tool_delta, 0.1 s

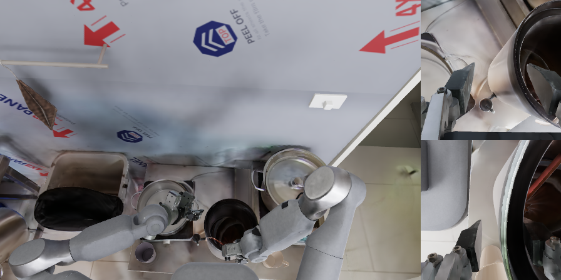R 117 1262 166, -13 99 3, -14 -5 99, 42. L -44 1149 334, 44 81 38, 81 -19 -55, 56. Camera 1550, 1 87 50, 100 -1 0

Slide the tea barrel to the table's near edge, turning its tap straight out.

R483457499507498493498 L500567535496468524499
